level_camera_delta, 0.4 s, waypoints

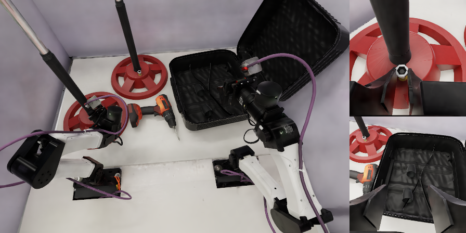R 180 539 425, -34 20 92, 94 0 35, 67. L -385 780 450, -71 21 68, 69 2 72, 18. Camera 870, -2 87 49, 100 2 0

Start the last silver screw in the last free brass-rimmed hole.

R500500500500500500501 L500502500500500500482
